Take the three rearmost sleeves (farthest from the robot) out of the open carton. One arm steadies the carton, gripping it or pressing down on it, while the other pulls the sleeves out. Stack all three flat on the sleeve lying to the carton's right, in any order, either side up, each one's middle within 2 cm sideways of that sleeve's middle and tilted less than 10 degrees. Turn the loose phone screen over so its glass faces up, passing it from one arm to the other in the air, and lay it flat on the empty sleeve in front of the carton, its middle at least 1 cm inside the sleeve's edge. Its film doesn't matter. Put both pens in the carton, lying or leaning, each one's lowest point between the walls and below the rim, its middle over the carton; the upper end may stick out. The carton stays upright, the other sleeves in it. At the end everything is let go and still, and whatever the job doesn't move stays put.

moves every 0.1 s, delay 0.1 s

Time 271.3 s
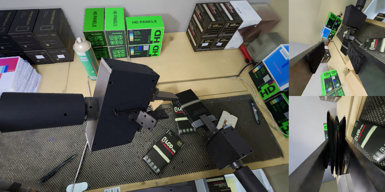C562 R559628293466523591508597479020e618644174 L518575282583550526469578446043e423590237

R494512500497507499500e491499506
R495511501497507498500
R495511501497508499500
R494511501497508500500e493498511
R494511501497507499500e500499518
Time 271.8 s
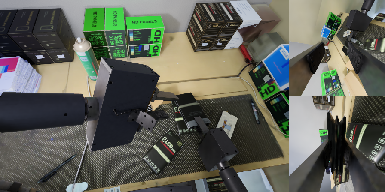C562 R556634293480529594505596472020e609643174 L518575282583550526469578446043e423590237

R497511501497506498500
R498512500498504499500
R498512500499503499500e508500512
R499511500497501499500e512500516
R501511500496500499500
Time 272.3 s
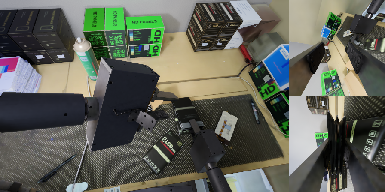C562 R554641293488534593504594466020e609642180 L518575282583550526469578446043e423590237

R500511497492500500500
R501511495488500499500e499497518
R500512496488500499500e502495524
R501512497488500499508
R501511497490500499508
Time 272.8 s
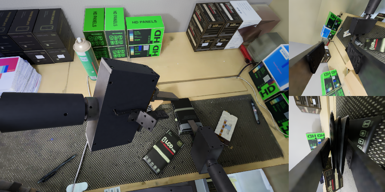C562 R554644292489548587506588453026e609641188 L518575282583550526469578446043e423590237

R500510497491501499508e503495519
R500504499495501500519e509495522
R501498502498500500517
R501498497497499499505
R501498491495500499500
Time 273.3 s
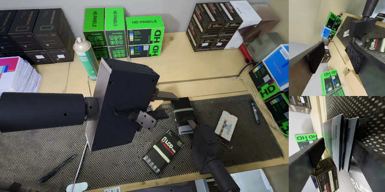C562 R554649291490558581507581442047e609639196 L518575282583550526469578446043e423590237

R501498488493500500500e503494517
R501498489493500500500e506492521
R502499494496500499500
R500499493496500499500
R501498492495500499500
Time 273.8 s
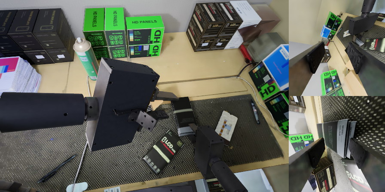C562 R555648286491566574508575434047e609636201 L518575282583550526469578446043e423590237

R500498493496500500500e505493515
R500495493497500500539e508492518
R502492493498500499539
R501490493499500500514
R501489494
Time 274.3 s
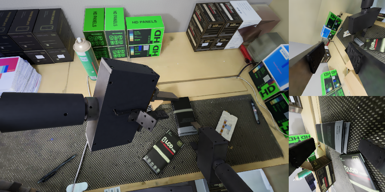C562 R556645282492571570509571430086e609634207 L518575282583550526469578446043e423590237

R500489495e504493513
R500490495e506492515
R502494497
hold
hold
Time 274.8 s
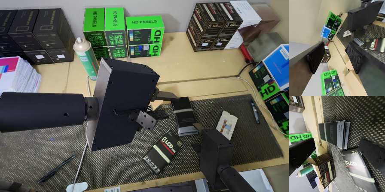C562 R556640279491571570509571430086e609631211 L518575282583550526469578446043e423590237

hold
R503499504500503501500e500498503
R512496514499510504500e500494509
R522492524498517508500e500489516
R529488531498522511500e502485521
R532484533499526513500e501482523
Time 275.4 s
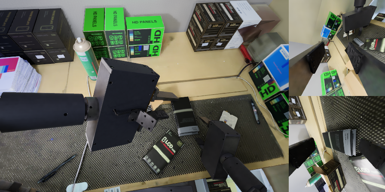C562 R563637287499572569489569428086e609628215 L518575282583550526469578446043e423590237

R531482530499526514500e501480523
R527483525499523514500e501481520
R521486519499518511500e501484516
R512491511499511506500e500490510
R504496504500504502500e500496503
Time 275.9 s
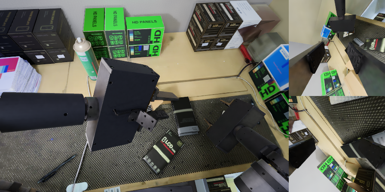C562 R576630302510575565445559441086e609619226 L518575282583550526469578446043e423590237

hold
hold
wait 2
R502501501500502501500e501500500
R509504503498507504500e502498502
R517509505495513507500e503495505
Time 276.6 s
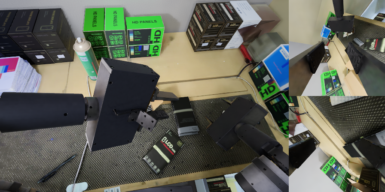C562 R577629302511576564441557443086e609617227 L518575282583550526469578446043e423590237

R524512506494519510500e505493507
R529514505493524512500e506491509
R532516504491528514500e506489510
R532517501490531515500e507487511
R529517498490532516500e508486511
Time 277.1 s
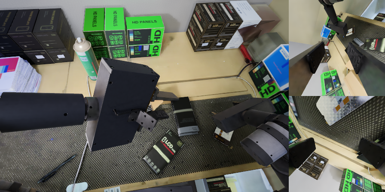C562 R592637305518588545410533471086e612613231 L518575282583550526469578446043e423590237

R526517494489533516500e508486510
R520514491489533515500e507485510
R515512490489531514500e506486509
R510510489489529513500e505486508
R505507488490525511500e505488507
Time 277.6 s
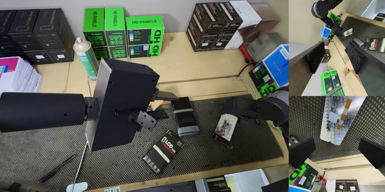C562 R603646302510598514404506528086e615606237 L518575282583550526469578446043e423590237

R502504490491520509500e504490506
R500503492493514506500e503492504
R500501496496508503500e502496502
R500500499499502501500e501499501
hold
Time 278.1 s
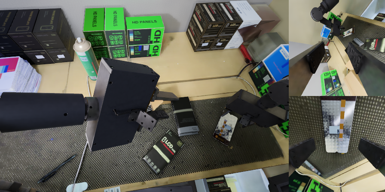C562 R605648298501600500416501554086e617601239 L518575282583550526469578446043e423590237

hold
hold
hold
R500505499 L499498500501501499540
R499510499500501500500 L498497500501502498540
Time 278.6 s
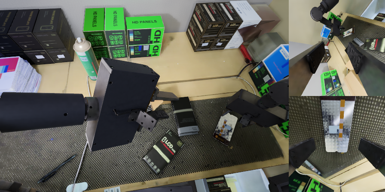C562 R604648298501600500416501554086e617601239 L518575282583550526469579447055e422590237

R499512499 L497496501501502497520
R499512499 L497495501501502495500
R500512499 L497495501500503495500
R500512500 L496495502500504495500
R499511500e506503498 L496494502501503495500
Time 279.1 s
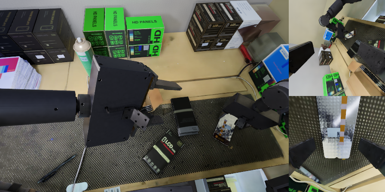C562 R604654297500600500416500554086e617605238 L517572282587543522472582450086e421592236

R500509500500501500500e507502498 L496494501501503495500e503509497
R500509499 L496494501501503495500e504509497
R500509500 L497495501501503495500
R500506500 L497495502501503495500
R500502500 L496494502501503495500
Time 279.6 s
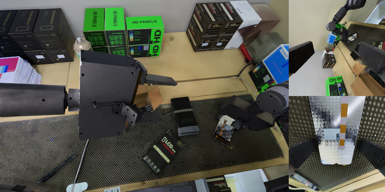C562 R604659297500600500416500555086e619607237 L514569283592535518477585453086e421596235

R500501500500500500460 L496494501501503495500
R500501500500500500460 L496495501500503494500
R500500500500500500460 L496495501501503495500
R500500500500500500460 L496494501501503495500
R500496500500500500460 L496494502500503495500
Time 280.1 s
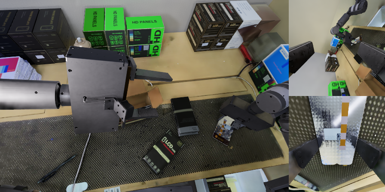C562 R604659297500600500417500555073e619607237 L512566284596525513483588457086e421598234

R500492500e506494503 L497495502500503496500
R500494500e506495502 L498497500
R501493500 L498496500501501498500
R500490500 L497495501501501497500
R500489501 L496494502500502497500
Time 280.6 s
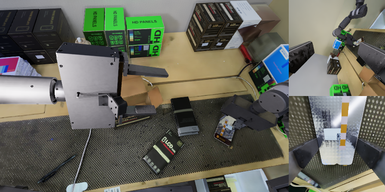C562 R604656297501600500417501555073e620605237 L511564284598519509487590458086e421598233

R500489501 L496494502501502498500
R500489500 L496493501501502498500
R500489500 L496493501500502497500
R500489500 L497493501500501497500
R500489500 L497494501501501498500
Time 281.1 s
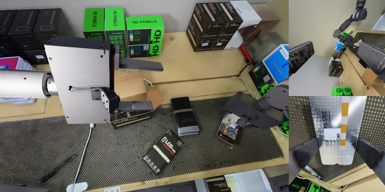C562 R605650297501600500417501555073e620602239 L509560285599514506490591459086e421597234

R499494500 L498497501
hold
hold
hold
R490500503501499504490e499500500
R463497511505497512490e496502499
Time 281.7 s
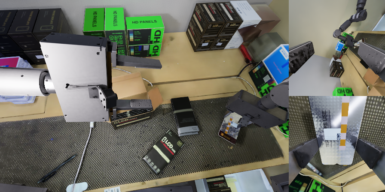C562 R604648297500600500417500555073e620601239 L508559285599513506491591460086e421596234

R429488519510496523490e492506498
R401473521513495534490e488508496
R385451517513495542490e485510495
R382425510512496547490e483510495
R393402501510498550490e482511493
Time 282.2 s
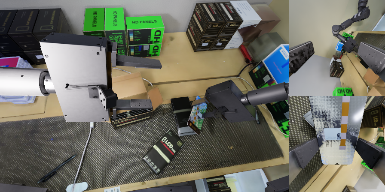C562 R556630304443581515431443544073e614604238 L508559285599513506491591460086e421596234

R415387492507499550490e482511493
R442385487504499547490e484510493
R468397487502499540490e486507494
R487420489500499530490e489505496
R497454493499499517490e493503497
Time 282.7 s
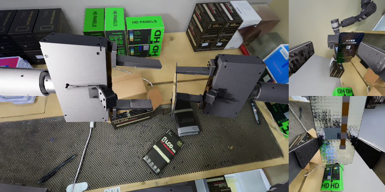C562 R522574299402509517498408539072e606609234 L508559285599513506491591460086e421596234

R500484497500500506490e497501499
R500497499
hold
hold
hold
